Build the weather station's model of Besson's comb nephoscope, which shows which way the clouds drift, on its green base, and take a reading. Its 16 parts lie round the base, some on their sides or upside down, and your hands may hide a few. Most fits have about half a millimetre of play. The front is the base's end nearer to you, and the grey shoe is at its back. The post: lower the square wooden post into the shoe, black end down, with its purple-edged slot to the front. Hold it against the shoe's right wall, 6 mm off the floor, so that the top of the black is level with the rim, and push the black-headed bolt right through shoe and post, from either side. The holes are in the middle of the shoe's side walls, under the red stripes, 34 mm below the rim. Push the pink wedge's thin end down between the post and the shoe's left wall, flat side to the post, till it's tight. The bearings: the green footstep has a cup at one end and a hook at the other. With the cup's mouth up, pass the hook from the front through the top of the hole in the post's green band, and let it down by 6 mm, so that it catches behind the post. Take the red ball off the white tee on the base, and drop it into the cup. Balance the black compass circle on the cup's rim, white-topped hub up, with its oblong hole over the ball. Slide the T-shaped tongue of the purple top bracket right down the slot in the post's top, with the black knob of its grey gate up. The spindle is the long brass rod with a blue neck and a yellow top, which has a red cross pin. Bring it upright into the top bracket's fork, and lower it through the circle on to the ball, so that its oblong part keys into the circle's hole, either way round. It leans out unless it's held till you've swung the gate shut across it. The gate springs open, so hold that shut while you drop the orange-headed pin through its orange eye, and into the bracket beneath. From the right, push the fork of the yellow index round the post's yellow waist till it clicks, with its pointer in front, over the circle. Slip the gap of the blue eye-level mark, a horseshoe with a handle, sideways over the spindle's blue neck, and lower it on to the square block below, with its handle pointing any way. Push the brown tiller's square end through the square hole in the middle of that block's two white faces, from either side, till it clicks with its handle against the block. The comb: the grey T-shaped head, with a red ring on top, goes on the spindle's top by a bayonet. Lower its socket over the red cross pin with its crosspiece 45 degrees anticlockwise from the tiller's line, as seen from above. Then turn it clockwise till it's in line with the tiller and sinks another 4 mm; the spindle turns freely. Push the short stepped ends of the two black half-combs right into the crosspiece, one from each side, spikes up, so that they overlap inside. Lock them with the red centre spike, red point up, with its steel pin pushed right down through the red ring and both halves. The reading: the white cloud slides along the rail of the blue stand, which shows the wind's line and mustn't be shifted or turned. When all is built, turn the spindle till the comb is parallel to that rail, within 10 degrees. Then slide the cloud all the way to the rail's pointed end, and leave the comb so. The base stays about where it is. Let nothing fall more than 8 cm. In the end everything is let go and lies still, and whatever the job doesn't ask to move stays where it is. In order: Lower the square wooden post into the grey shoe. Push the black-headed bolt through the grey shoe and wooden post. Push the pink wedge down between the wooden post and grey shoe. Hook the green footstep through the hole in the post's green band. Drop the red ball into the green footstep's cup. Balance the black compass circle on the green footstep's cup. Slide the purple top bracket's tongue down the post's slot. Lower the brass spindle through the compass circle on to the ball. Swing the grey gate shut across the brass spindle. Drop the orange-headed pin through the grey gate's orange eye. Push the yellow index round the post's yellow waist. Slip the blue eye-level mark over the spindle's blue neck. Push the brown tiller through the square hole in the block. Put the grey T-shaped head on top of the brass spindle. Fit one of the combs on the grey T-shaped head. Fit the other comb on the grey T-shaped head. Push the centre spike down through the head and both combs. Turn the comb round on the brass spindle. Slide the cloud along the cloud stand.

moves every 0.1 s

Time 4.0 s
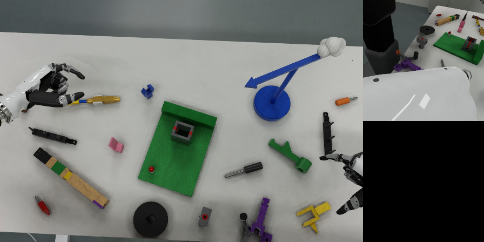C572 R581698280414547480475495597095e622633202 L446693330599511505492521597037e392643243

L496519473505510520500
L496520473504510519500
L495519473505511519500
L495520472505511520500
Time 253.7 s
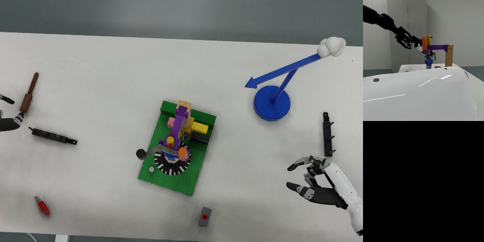C572 R559685280401491514514500599023e620651186 L397719328549571551431495572032e386643234

R543497481498499495500 L483515520494479497500e514519521
R530503484497499496500 L483514518494479498500e517517523
R525499487498500497500 L486510514494479499500
R524499487498500497500 L489505512494480501500
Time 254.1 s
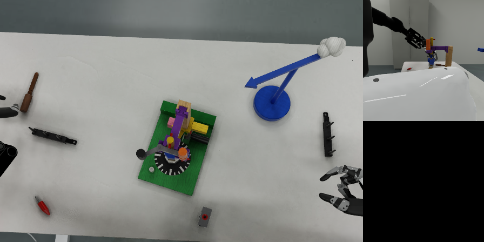C572 R572681275401494513513499599023e620633186 L389725334532576557411503546032e393648243

R520503488497500497500e497480500 L495500510496487501500
R516504490497500498500e497496490 L499497508498494502500
R517509487495502500500 L497497505499495502500
R516503490497501500500 L497498505499495502500
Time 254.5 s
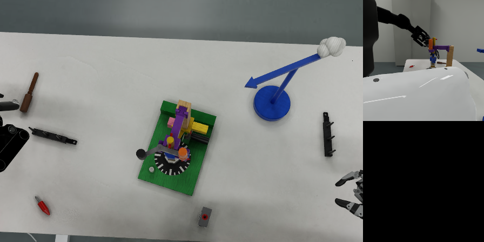C572 R578679272401497512512500599023e619629184 L388725336524578557406503535032e399645251

R510506491497501500500e498510484 L498498503499497501500
R505504496e499509488 L500497503
R502499501 L500498501
hold
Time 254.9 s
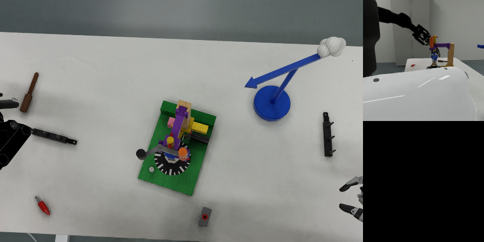C572 R579680270401497513513502599023e619631181 L388725336522579557406502534032e401644253

hold
hold
L506503500
L512507500
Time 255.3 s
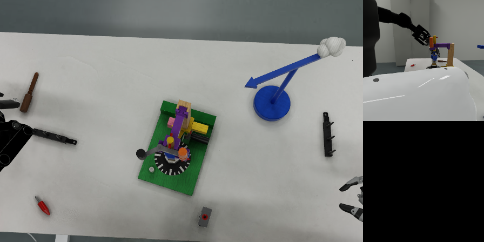C572 R579680270401497513513502599023e619631181 L388725336522579558406502533032e402644253

L517512500
L518513500
L512515500e514504510
L507514501e514505509
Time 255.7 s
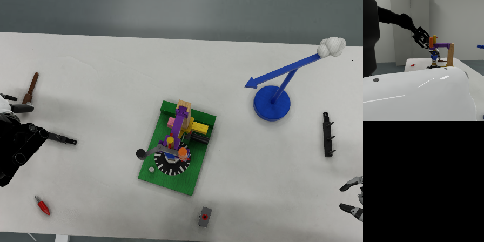C572 R579680270401497513513502599023e619631181 L395731336523579557406503533032e406646257

L503509505
L502510504
L500510501
L501509501
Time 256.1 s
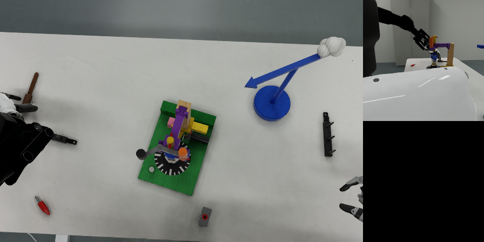C572 R579680270401497513513502599023e619631181 L396735337522579557406502534032e409648258

L500505501e507501504
Le505498504
L499497502
hold
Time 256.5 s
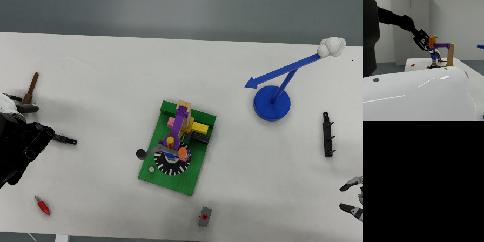C572 R579680270401497513513502599023e619631181 L396736337522579557406502534032e411649259

hold
hold
hold
hold
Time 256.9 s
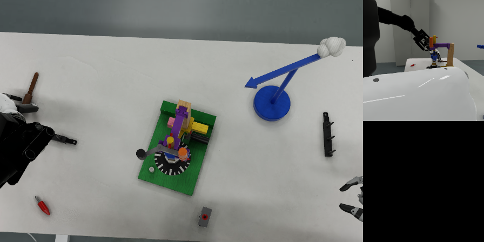C572 R579680270401497513513502599023e619631181 L396736337522579557406502534032e411649259

hold
L501500500500500501472
L500500500500500501472
L501501500500500500488
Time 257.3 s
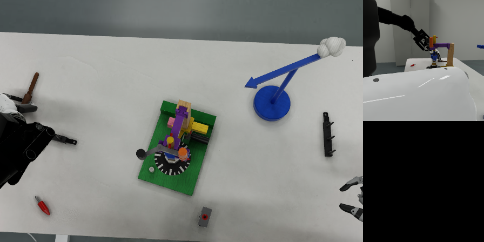C572 R579680270401497513513502599023e619631182 L396736337522579557406502533018e411648259

L501500500500500500488
L501500500500500500488
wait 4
R490497504501497498507
R480495508503493496507
R478494513506491496505 L500495500
R481492518508492495500e505526505 L500490499
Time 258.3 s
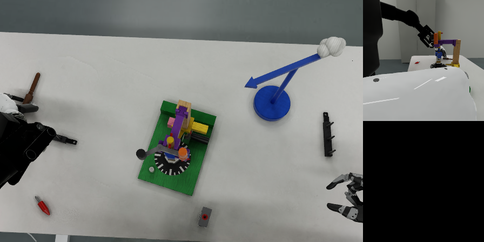C572 R573682272400503505505500600026e620631187 L397735337522579557406502534018e411647259

R481482526513492495500e504544497 L498484499
R482485524512494498500 L497482499e499478503
R479488523511493499500 L501483499500503500490e500477503
R475490521509492499500 L506484499500507501490
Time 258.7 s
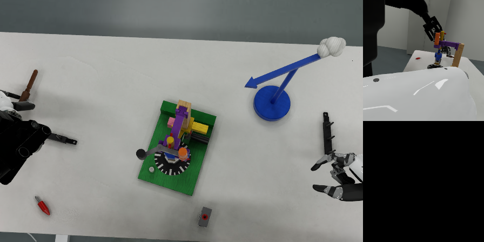C572 R566680281401509495494488599026e621647189 L397728336524579556407502537018e409640259

R474490521508492499500 L515490495500511500490
R474491520508492499500 L521493493500516500490
R462490521510488497500 L528492490500519499490
R450488523511483494500 L532490488501521499490
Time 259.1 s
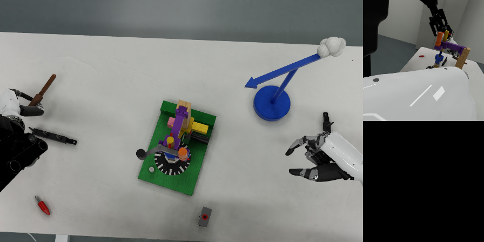C572 R553680289403517480477480595026e619659201 L408725333538579549419502559018e405633256

R446483522513482493500 L534489487501522499490
R446481519514483491500 L535488486501521498490e492483491
R451484513513484489500 L536485485502521498490
R456484511513485489500 L537484484502522499490
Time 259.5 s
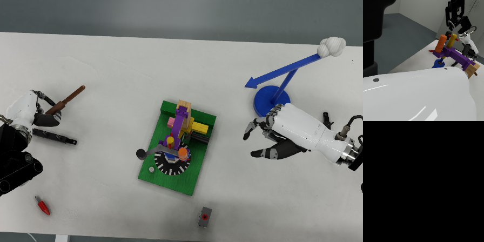C572 R533676296415537463452472583026e613664222 L424720327553577535443502582018e401627253

R462487509513486488500 L537484483501522499490
R464488508513487487500 L537483482502521498490
R468488508513488486500 L536482480502521498490e489493486
R471488507513488485500 L536483478502522499490e489494486
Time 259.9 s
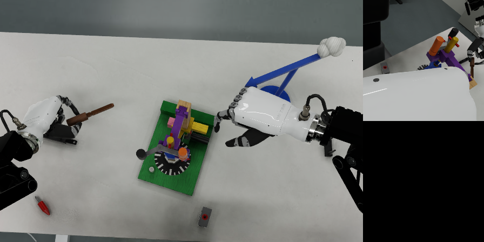C572 R520674299433560457432473568027e606659237 L440713319563576517473501596018e398622248

R475489508513489485500 L535482478502521499490
R477489508514490485500 L536482476502521499490
R479490509514491485500 L535482475502521499490
R480490509514490485500 L534484475501522499490
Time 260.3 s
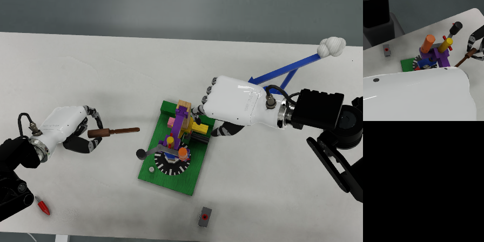C572 R512672303456582462417480553027e598649248 L456706308566575497506499600018e396619245

R481491510513490485500e477466520 L527487479501518500490
R480491510513491485500e475464517 L521489483501515501490e497498496
R480490511514491485500 L516493487500511501490e498500497
R478494509512490485500 L513495492500508500490
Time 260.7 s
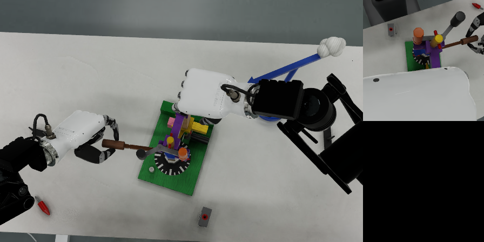C572 R506671308482595473408494540027e588637255 L464703301564576484526499597018e396617244

R478499505508492488500 L512498495500504500490
R478500502506493491500 L513498498
R487501500503496495500e485484503 L508499498
R494499499e495489500 L503499499
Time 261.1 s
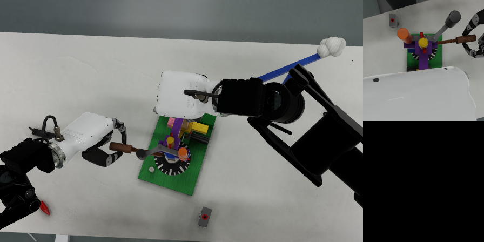C572 R499672308495597477405502532027e579631258 L468702300563576483528498596018e397617245

R499496502
hold
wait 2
R500505499
R500512498
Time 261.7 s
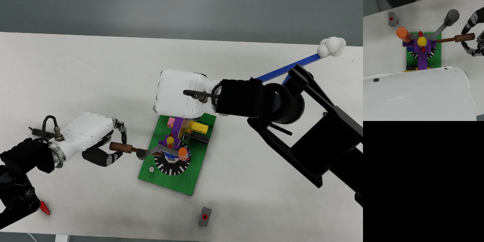C572 R499672309494598479405502532027e580630258 L468702300563576483528498596018e397617245

R500514497
R500513497
R500511498e502496499
R500510498e502494499
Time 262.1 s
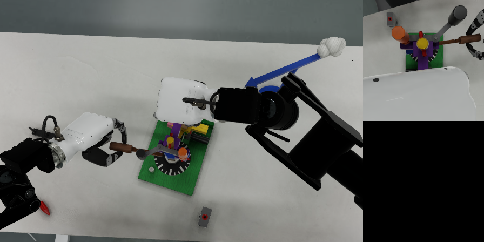C572 R499678307495597477405502532027e580632258 L468702300563576483528498596018e397617245

hold
hold
hold
hold
R500501500500500500469
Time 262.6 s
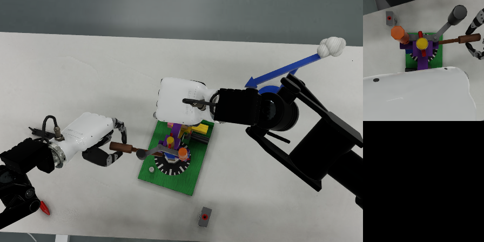C572 R499678308495597478405502532027e581631258 L468702300563576483528498596018e397617245

R500501500500500500469
R500500499500500500490
R500500499500500500490
R500500500500500500490
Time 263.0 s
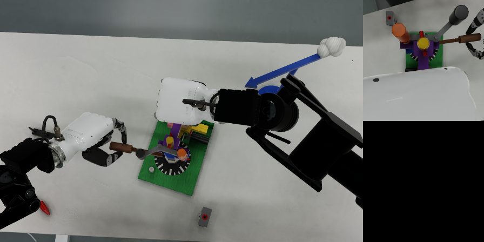C572 R499678307495598479405502533015e581631258 L468702300563576483528498596018e397617245

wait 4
L501499501499498498490
L502499501497496495490
L501501500497498497490
hold
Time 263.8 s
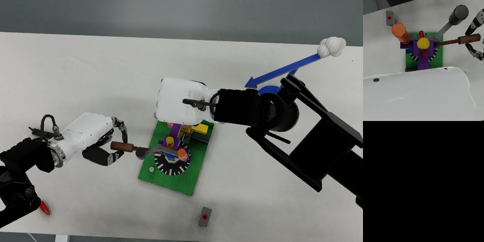C572 R499678307495598479405502533015e581631258 L469702300567572483525500597018e397618245

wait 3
L501500500
L502500500499500500490
L503500500
L503500500
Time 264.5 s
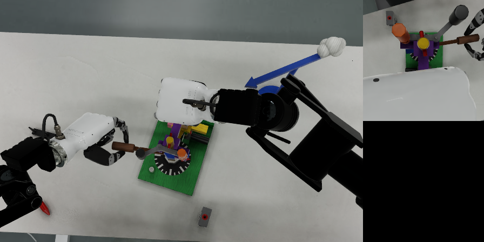C572 R499678307495598479405502533015e581631258 L469702300567572482525501597018e397618246

L505500500
L506500499
L507500498
L507500499
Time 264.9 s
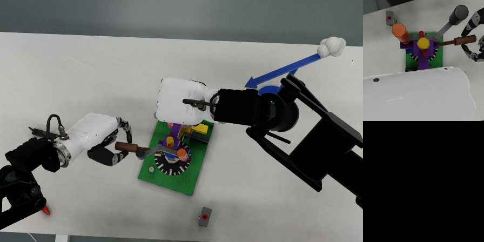C572 R499678308495598479405502533015e581631258 L471702300566573482525501597018e398618247

L505499499
L502499499
hold
hold
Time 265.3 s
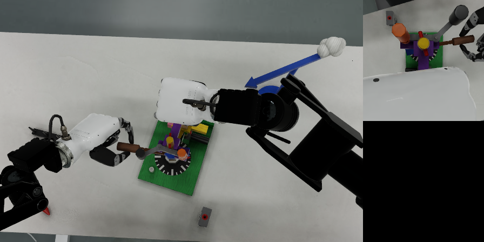C572 R499678308495598479405502533015e581631258 L472702299566573482525501597018e399618248

hold
hold
hold
hold
